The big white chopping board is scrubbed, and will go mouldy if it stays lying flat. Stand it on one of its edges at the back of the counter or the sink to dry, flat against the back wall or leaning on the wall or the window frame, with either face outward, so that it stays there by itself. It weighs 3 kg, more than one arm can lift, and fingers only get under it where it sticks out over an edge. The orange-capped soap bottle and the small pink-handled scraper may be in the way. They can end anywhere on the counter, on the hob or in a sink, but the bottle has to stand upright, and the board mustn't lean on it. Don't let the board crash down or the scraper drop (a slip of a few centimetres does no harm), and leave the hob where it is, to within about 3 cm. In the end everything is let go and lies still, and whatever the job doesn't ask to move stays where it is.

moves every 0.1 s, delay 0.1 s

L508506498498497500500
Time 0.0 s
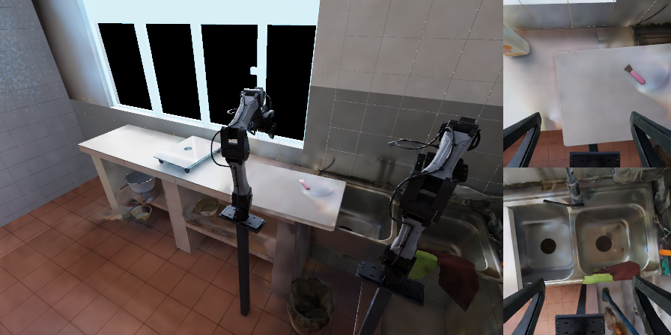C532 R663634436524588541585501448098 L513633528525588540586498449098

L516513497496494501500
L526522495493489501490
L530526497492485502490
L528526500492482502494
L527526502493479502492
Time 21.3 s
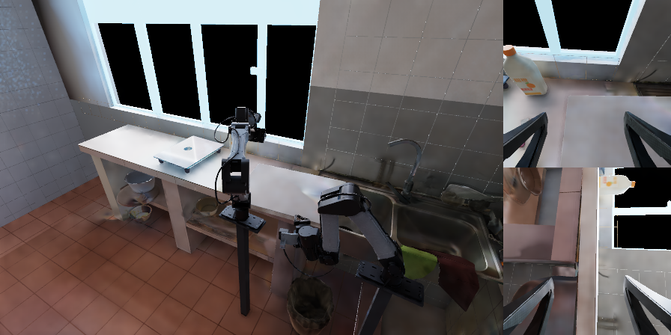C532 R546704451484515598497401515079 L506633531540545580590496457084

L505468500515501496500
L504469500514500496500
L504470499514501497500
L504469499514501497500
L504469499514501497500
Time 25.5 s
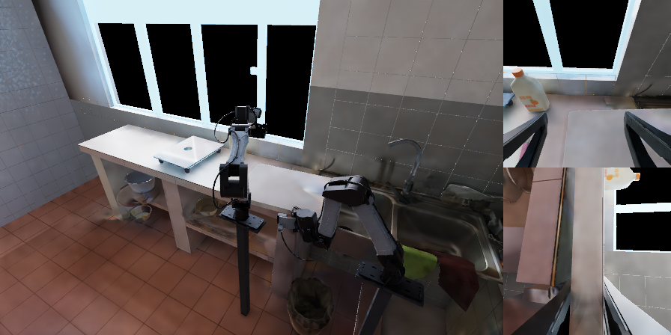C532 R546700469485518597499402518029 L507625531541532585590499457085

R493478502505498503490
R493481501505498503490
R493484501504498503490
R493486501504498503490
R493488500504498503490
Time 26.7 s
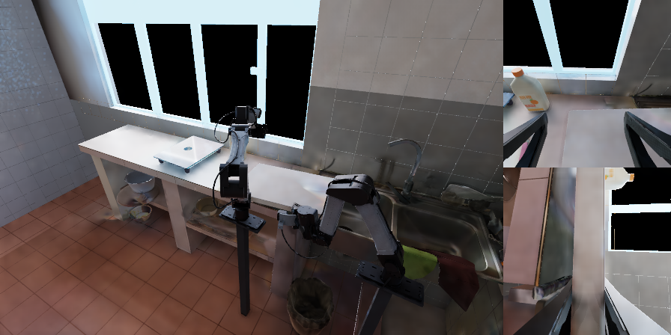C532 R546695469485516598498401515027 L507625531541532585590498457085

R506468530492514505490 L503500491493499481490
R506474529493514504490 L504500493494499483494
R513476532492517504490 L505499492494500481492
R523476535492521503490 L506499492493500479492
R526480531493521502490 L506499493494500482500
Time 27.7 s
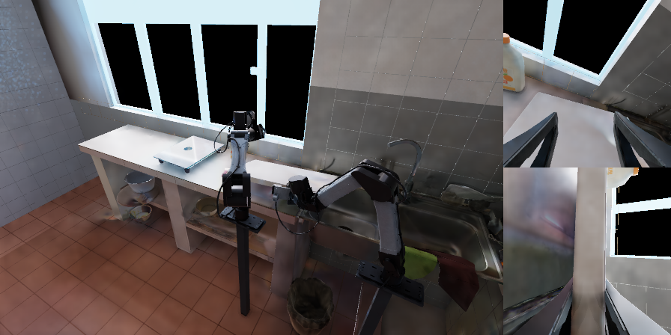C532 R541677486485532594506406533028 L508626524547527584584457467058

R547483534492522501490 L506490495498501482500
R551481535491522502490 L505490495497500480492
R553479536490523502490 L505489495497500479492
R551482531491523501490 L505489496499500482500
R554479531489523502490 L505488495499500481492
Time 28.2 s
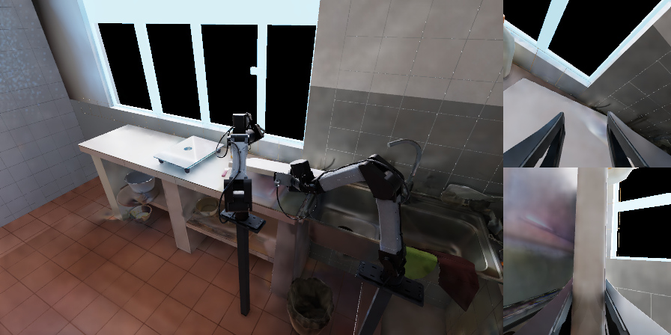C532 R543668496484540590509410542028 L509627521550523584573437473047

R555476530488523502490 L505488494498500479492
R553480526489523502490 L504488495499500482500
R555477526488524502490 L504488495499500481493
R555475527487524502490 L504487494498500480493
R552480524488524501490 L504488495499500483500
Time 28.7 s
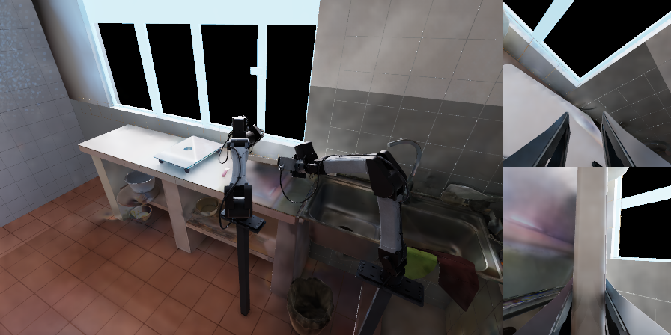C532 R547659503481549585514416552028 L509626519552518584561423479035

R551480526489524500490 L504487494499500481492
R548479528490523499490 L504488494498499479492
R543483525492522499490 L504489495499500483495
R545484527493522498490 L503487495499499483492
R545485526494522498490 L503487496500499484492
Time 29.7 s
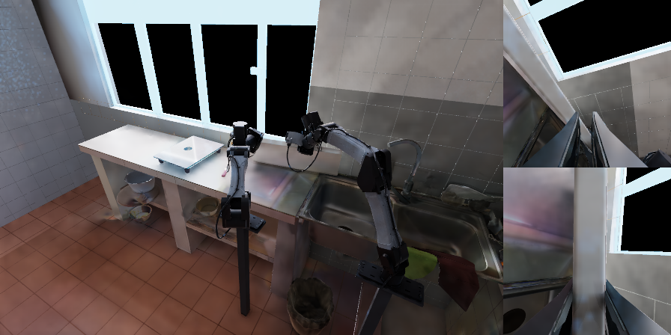C532 R555643516480566573521430568027 L511626514554508584527404492012

R540493517498520497490 L499489498501497487500
R539495514499520496490 L499489500502497491500
R537497512500520496490 L499488498501497488495
R536499510501520496490 L498488497500496484495
R536499510501520496490 L498488497500496484500
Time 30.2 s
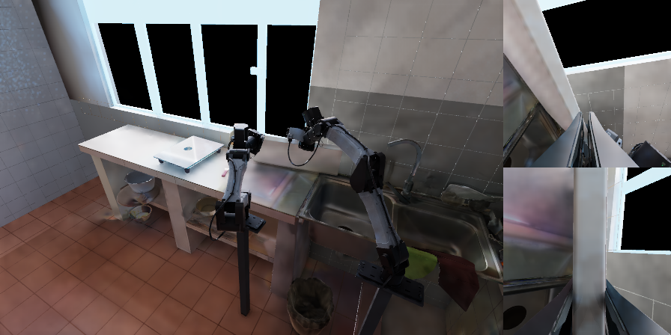C532 R556641518481567571521432570027 L512626512553505584514401497005

R536499510501520496490 L498488497500496485496
R536499510501520496490 L496487499500495485500
R535500509502519496490 L496488500501495489500
R534500508502519496490 L495488502502496492500
R532500508502518496490 L495488503503496495500
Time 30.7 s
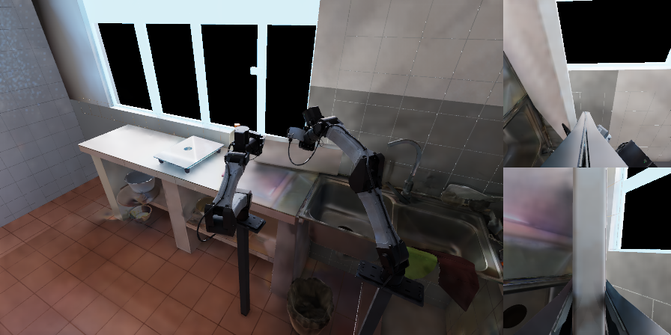C532 R557641519482568571522432570027 L513626510553502585501400502000

R531500508502518496490 L496488503504497496500
R530500508502518496490 L496488502505497497500
R530500508502517496490 L497488502505498497500
R530499508502517496490 L498490501504499498500
R529500508503517496490 L499493501503499499500
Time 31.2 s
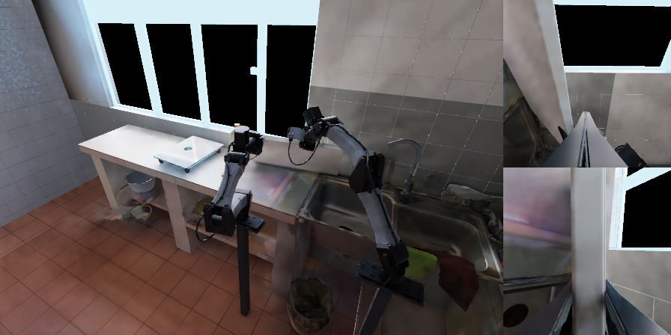C532 R557641518482568571523433570027 L512624511551499586499400500000

R529500508503516496490 L499496500
R528500509503515495490
R528500509503515495490
R528500509503515495490
R528499509503514495490
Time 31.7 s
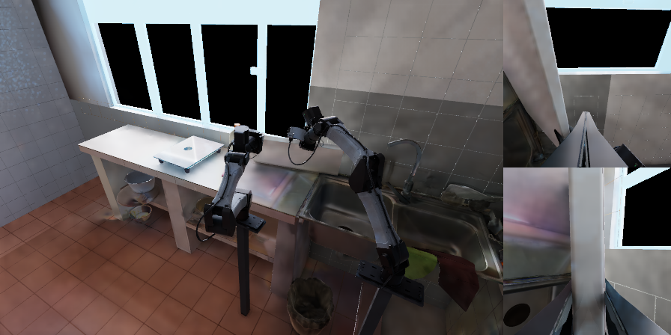C532 R558641518482568571525433571026 L511623511550497587498400498000

R528499509503514495490 L504510502501501499500
R528499509503514495490 L507520504502501499500
R528499509503514495490 L510533507503500498500
R528499509503514494490 L511535509504499498500
R528499509503514495490 L508531510506497497500
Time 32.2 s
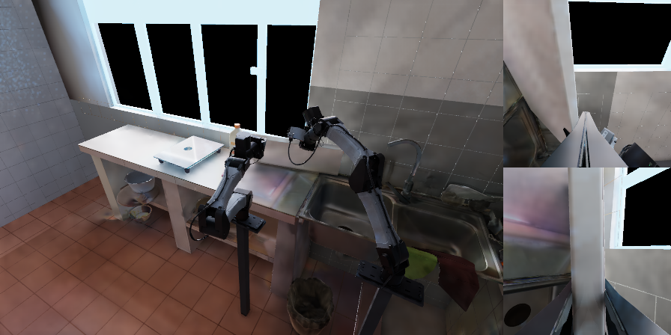C532 R558641518483569571525434571026 L515632512553497585497400498000

R528499509503514495490 L506526513508496496500
R528499509503514495490 L507523516509495495500
R528499509503514494490 L507518515509496495500
R528499509503514494490 L511510521509497496500
R528499509503514494490 L514505529509497496500
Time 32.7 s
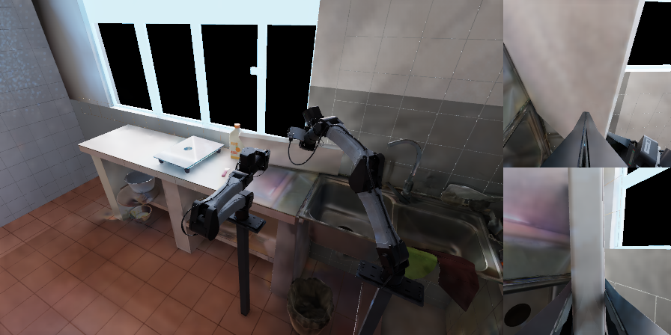C532 R558641518483569571525434571026 L520649519550492586494400494000

R528499509503514494490 L513499525508498497500
R527499510504514494490 L512488522512499495500
R527499509504514494490 L511473521517500492500
R527499510504514494490 L511467521519500491500
R528499510503514494490 L512472520518500491500
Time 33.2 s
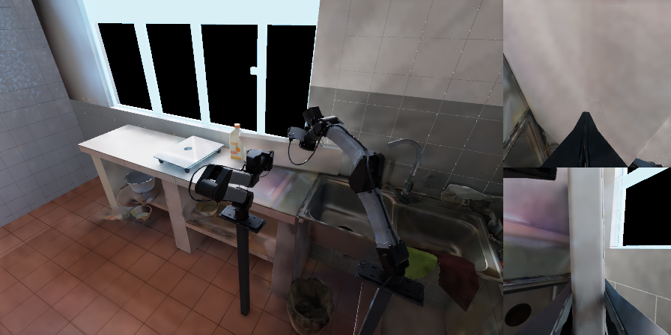C532 R558641518483569571525434571026 L526657531549492587494400494000

R527499510504514494490 L509463516519500491500
R527499509504514494490 L508456515520500491500
R527499510504514494490 L509455517518500492500
R527499510504514494490 L511461520516500493500
R525499510504513494490 L510464519514500494500
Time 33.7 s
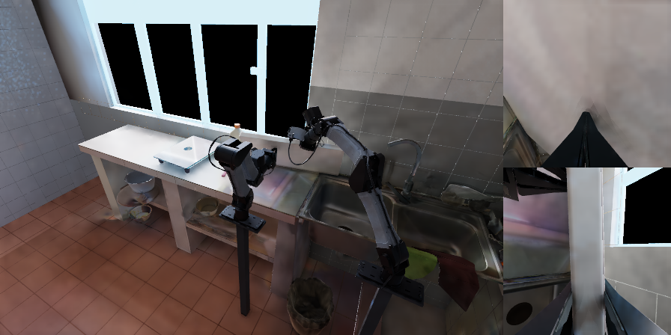C532 R559641518485569571527434570026 L530655537549482586489402486000

R522499509504511495490 L508461517514500494500
R511498506504508495490 L503461511513499494500
R501498502504506495490 L500461508513498494500
R500498502504505495524 L499461507513498494500
R501498502504505495524 L498461507513498494500
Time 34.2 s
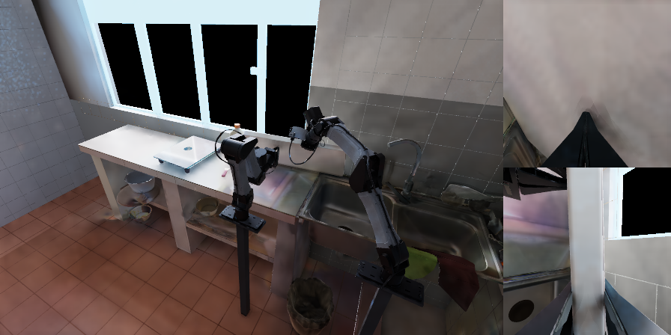C532 R561641519489569572530433568027 L533655540550482585489402486000

R500499502503505495521 L498462506513498494500
R497505497500502497500 L499461506514498494500
R496506497499501497500 L499462505513499494500
R493512495497500498500 L499467501512499495500
R493514493495499498500 L499471497511500495500
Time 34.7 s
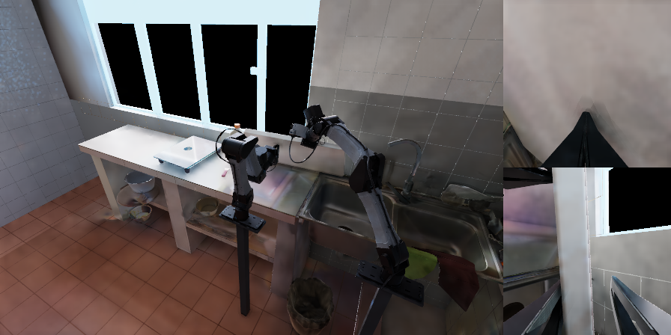C532 R564637522496563578531427561051 L533653542548480585489402483000

R492516492494498499529 L499475495510501496500
R491516492494498500529 L499476495509501495500
R490519492493497500516 L499476495509501495500
R491527495491496500500 L499476495509501495500
R490531496490496499500 L499476495509501495500
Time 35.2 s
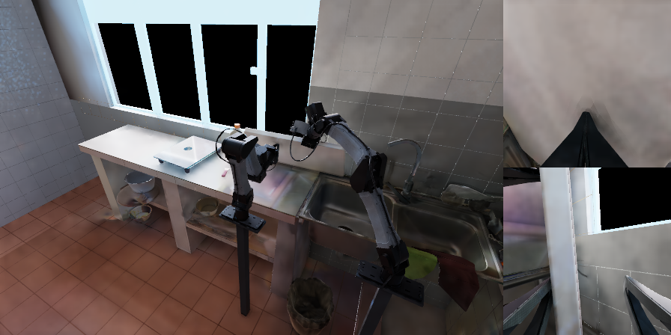C532 R565633521498559581533424556079 L532652543548479585489402482000

R490530496490496500500 L499476495509501495500
R493523487493497500500 L499476495509501495500
R495517479495498500500 L499476495509501495500
R499503467500500502505 L499476495509501495500
R501470464511501507505 L499476495509501495500
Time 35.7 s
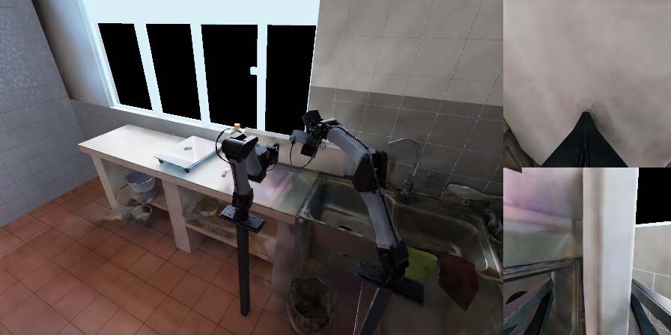C532 R565646516500569573529430566082 L532652543548479585489402482000

R504458459514501508500 L499476495509501495500
R504462456515500508500 L499475495509501495500
R505472458516500508500 L499475495509501495500
R509482465515502508500 L499475495509501495500
R514480472518504509500 L502472501510501495500
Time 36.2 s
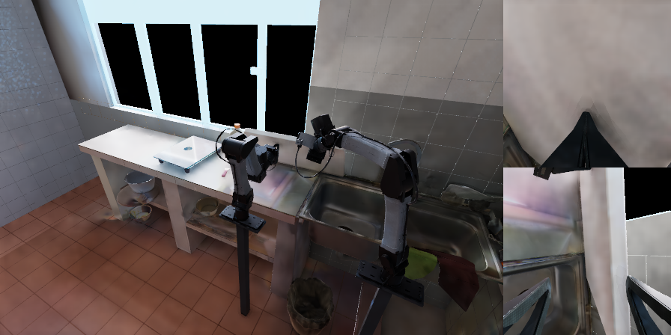C532 R568639498495560579533426559085 L532652543548479585489402483000

R517475474521506510500 L505469506510501494500
R518473473521506510500 L508467511511501494500
R515470478520506510500 L513466520511501494500
R513470485519506509500 L517467527511501494500
R511475490516505507500 L517472528509501495500
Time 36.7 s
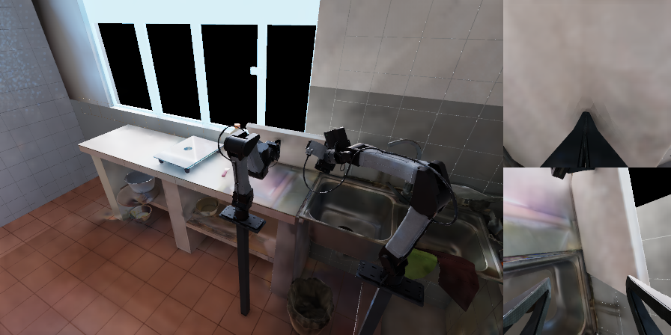C532 R574637483492546589542421545085 L536646550546473584486404477000

R508481496512504505500 L519479530506501497500
R505483501509504504500 L519487530503501499500
R503484503507503503500 L519492529
R503486503506503502500 L520500532494501503500
R503488502505503502500 L522513536486501508500
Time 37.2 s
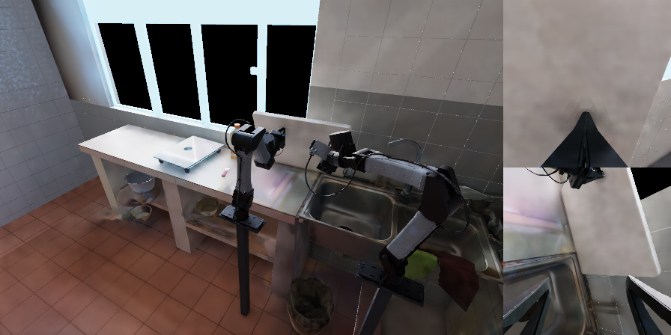C532 R575635482492540591544420539085 L543632562543459580480409465000

R503488502505503502500 L522531535480502511500
R502490501504502502500 L524554540472502516500
R502492501503502501500 L521573534469502517500
R502495500 L518582528469502517500
R501498500 L514584521470502516500
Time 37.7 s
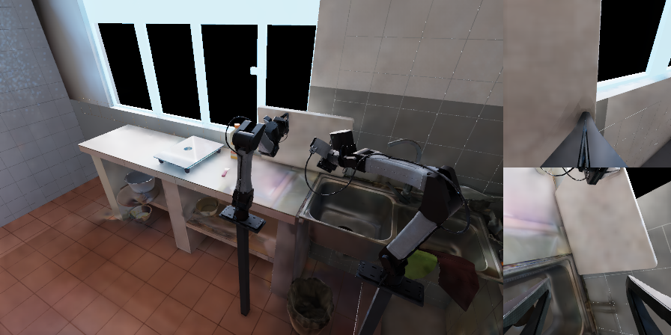C532 R576633482494537593546419535085 L546619569542455579478411460000

L513584518471502516500
L513584518471502516500
L513584518471502516500
L513582517472502515500
L511576515474502514500
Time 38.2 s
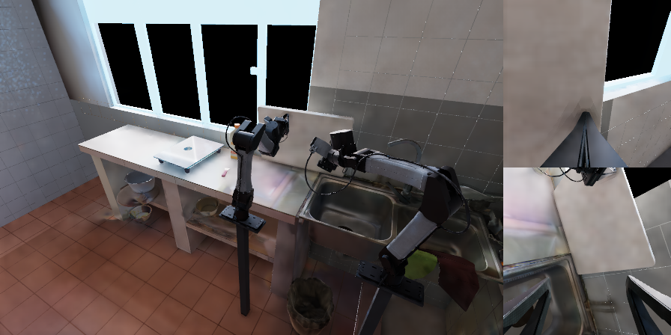C532 R576632482494536593547419534085 L547624571543460581480408465000

L515566521473502515500
L513554518476502513500
L515547522477502512500
L516538524479502511500
L514532520481501510500
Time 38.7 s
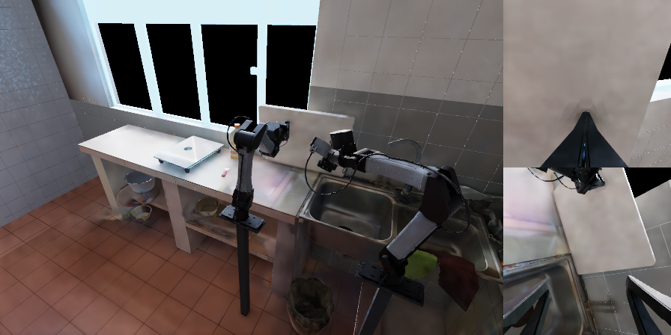C532 R576632482494536593547419534085 L550633576546476585488403479000

L513532518481501510500
L511532515482501509500
L510528513484501508500
L510527512485501507500
L509526511486501507500
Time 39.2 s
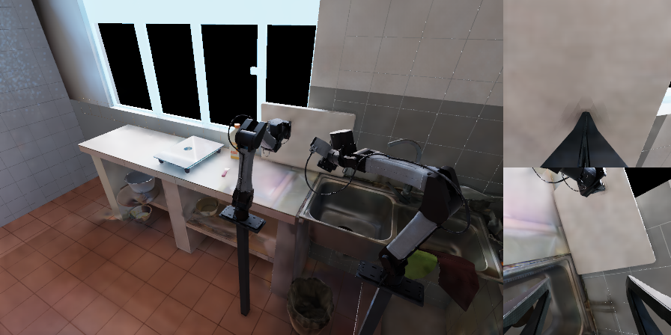C532 R576632482494536593547419534085 L553636581547485587493401487000

L509522511487501506500
L508521509487501506500
L507520508488501506500
L507519508488501506500
L506517506489501505500
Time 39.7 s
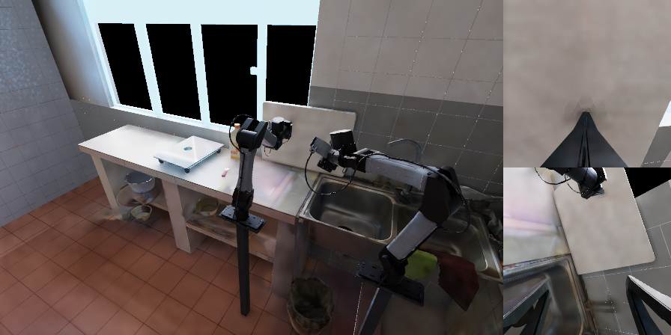C532 R576632482494536593547419534085 L554638584547492588496400493000

L505517504490501504500
L503516502491501504500
L503515501492501503500
L503514501492501503500
L503513501493501503500
